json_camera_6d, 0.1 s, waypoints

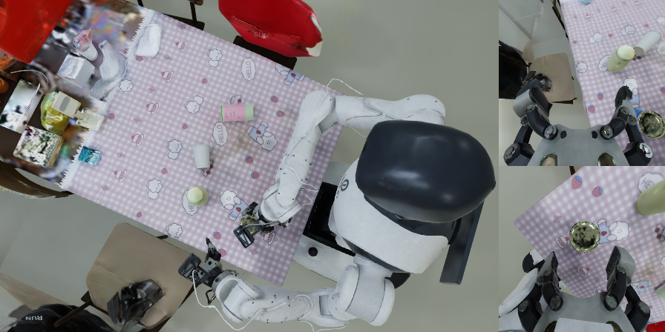R 18 202 1212, -33 40 86, -61 -78 13, 93. L -186 298 1140, -67 -38 64, 60 -78 16, 120. Camera 1388, -1 -15 -99
{"right": {"position": [0.018, 0.202, 1.212], "rotation": [-0.727, 0.477, -0.495, -0.605, -0.785, 0.133], "gripper": 0.093}, "left": {"position": [-0.186, 0.298, 1.140], "rotation": [-0.441, -0.491, -0.751, 0.601, -0.783, 0.159], "gripper": 0.120}}

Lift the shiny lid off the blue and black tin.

{"right": {"position": [0.016, 0.199, 1.212], "rotation": [-0.724, 0.479, -0.496, -0.604, -0.787, 0.122], "gripper": 0.092}, "left": {"position": [-0.186, 0.298, 1.140], "rotation": [-0.441, -0.491, -0.751, 0.601, -0.783, 0.159], "gripper": 0.120}}
